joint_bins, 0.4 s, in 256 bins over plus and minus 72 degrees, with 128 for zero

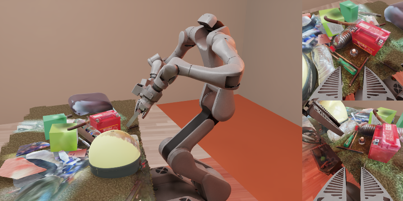R joints -63 -42 -29 -141 83 -66 -46, 429 8 81, 53 45 -72, 61 -79 -4, 43. L joints 32 71 40 -125 -97 61 24, 531 163 119, 48 -32 -82, -56 -83 -1, 64. Camera 982 1680 816, -33 -88 -34, -94 35 0

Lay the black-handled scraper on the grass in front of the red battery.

127 117 114 131 104 151 148 92 128 128 128 128 128 128 128 138
